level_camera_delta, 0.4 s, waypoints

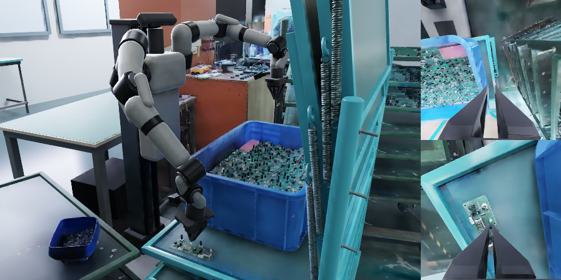R -55 633 876, -11 98 14, 76 -1 65, 6. L 299 353 1542, 3 100 2, 62 -4 78, 14. Camera 666, 0 34 94, 100 0 0

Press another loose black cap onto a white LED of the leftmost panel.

R498507503500500500494 L500500500
